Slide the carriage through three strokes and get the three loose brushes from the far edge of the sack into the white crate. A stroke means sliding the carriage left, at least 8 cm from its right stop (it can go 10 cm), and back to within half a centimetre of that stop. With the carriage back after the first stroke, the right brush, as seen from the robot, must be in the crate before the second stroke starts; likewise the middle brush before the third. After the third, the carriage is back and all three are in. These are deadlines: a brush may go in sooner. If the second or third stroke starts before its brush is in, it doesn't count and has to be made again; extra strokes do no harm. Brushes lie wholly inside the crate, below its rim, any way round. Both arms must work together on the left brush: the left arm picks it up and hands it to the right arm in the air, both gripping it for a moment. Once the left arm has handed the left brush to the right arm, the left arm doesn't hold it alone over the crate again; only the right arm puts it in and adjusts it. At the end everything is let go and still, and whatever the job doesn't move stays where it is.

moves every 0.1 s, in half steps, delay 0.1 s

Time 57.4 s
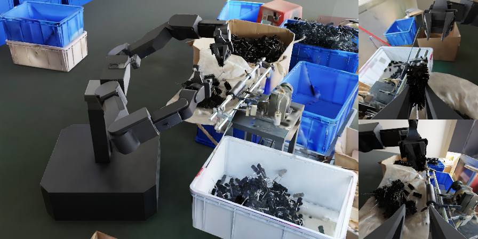C534 R534711640542502591590489458036e447730571 L549707666492533406403519515019e499696757

R532488516518496502500 L476468456476506516490e520526504
R528490506514498502500 L480476462482506512490e522532504
R518494500508498502500 L486492472486504510490
R518500500506500502500 L488494476492504506490
R516500498508500502500 L486488476492504506490
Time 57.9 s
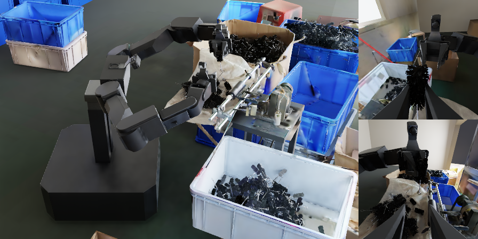C534 R537707643538492592592492462036e453729573 L546699660489518402402514514019e501700759

R516504500 L492484476490502508490
R518504500504500504500 L490490474492502506490e516524496
R514502498 L488494474494504506490e518528496
R516502496504502502500 L484496476490508508490
R514502496 L490500476494504504490
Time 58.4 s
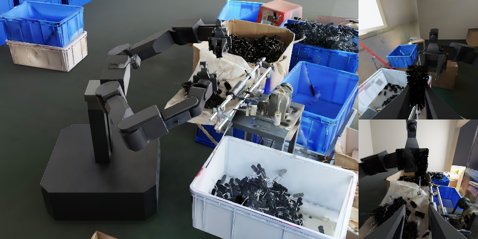C534 R538706644537489592592493462036e455729573 L545695659488509401401511513019e503702760

R512506496 L490496476496502504490
R512508496 L490498476496502504490
R512508496 L486502478498504504490e512518492
R512508496 L486506480e512518492
R510506496 L488508480498506504490
